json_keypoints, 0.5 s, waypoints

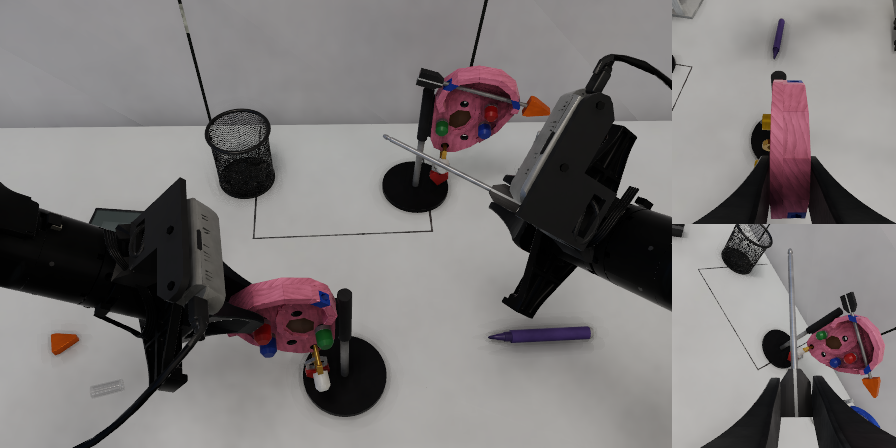R 337 -154 234, 78 39 -49, 63 -48 61, 19. L 249 82 198, 12 -73 -68, -99 -17 0, 21. Camera 2 0 623, 62 0 -78, -1 -100 -1
{"right": {"points": [243.2, -200.5, 293.1, 324.7, -144.5, 222.4, 349.0, -163.3, 246.2]}, "left": {"points": [234.0, 169.7, 279.3, 228.2, 79.0, 198.2, 269.0, 86.0, 198.1]}}

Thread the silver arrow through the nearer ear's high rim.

{"right": {"points": [213.4, -221.7, 284.6, 297.0, -154.3, 230.1, 308.4, -158.6, 246.0]}, "left": {"points": [234.1, 169.5, 279.1, 230.8, 79.2, 198.2, 266.4, 85.2, 198.0]}}
